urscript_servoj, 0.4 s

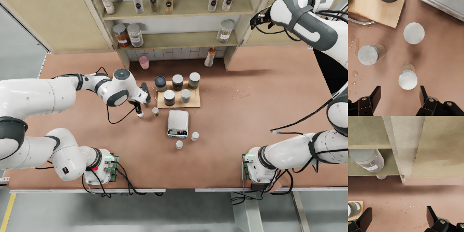R joints 19 -3 -11 -101 -3 118 8, 627 -434 475, 36 1 -93, 3 -100 0, 84. L joints -57 -11 16 -152 6 140 26, 317 262 156, -1 1 -100, -95 -32 0, 65. Camera -92 24 1048, 36 1 -93, -1 -100 -1
servoj([0.3362, -0.0558, -0.1856, -1.7686, -0.0492, 2.0629, 0.1465]) # right
rq_move(1) # right
servoj([-0.9872, -0.1896, 0.2812, -2.6462, 0.1097, 2.4352, 0.4466]) # left
rq_move(59) # left

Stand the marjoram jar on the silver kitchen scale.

rq_move(0) # right
servoj([-0.9878, -0.1868, 0.2742, -2.7265, 0.1182, 2.5326, 0.4316]) # left
rq_move(58) # left
